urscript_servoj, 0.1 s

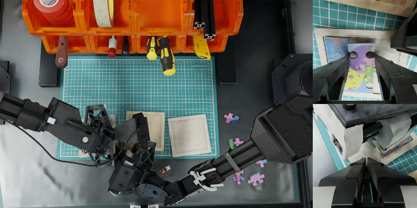R joints 34 45 -7 -73 57 101, -164 76 18, 52 67 -53, 85 -46 26, 0. L joints -22 19 17 7 58 -34, -125 109 25, 10 3 -99, -99 -13 -11, 28. Camera -186 -10 790, 19 -3 -98, -2 -100 3
servoj([0.5923, 0.7898, -0.1181, -1.2752, 0.9980, 1.7598]) # right
rq_move(255) # right
servoj([-0.3881, 0.3355, 0.2949, 0.1195, 1.0134, -0.5938]) # left
rq_move(130) # left

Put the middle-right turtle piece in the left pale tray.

servoj([0.5973, 0.7918, -0.1136, -1.2638, 0.9891, 1.7548]) # right
servoj([-0.3848, 0.3476, 0.2951, 0.1187, 1.0030, -0.5866]) # left
rq_move(144) # left
